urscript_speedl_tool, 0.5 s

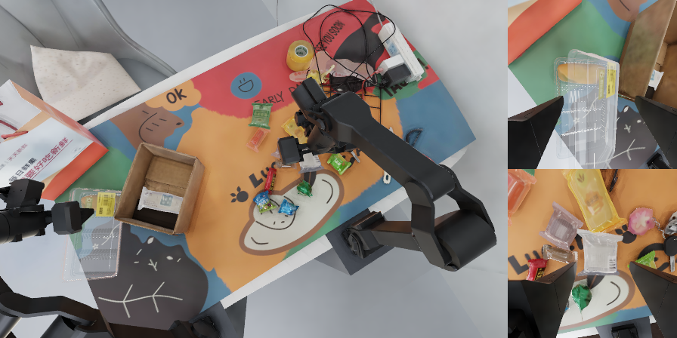R 153 686 199, 0 100 0, 97 0 22, 65. L -407 632 39, 29 92 24, 95 -31 4, 86. Camera 751, 0 98 22, 100 0 0

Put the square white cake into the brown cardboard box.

speedl(in_tool([0.001, 0.000, 0.047, 0.00, 0.00, 0.00]), a=5) # right
rq_move(64) # right
speedl(in_tool([0.000, 0.000, 0.000, 0.00, 0.00, 0.00]), a=5) # left
rq_move(0) # left
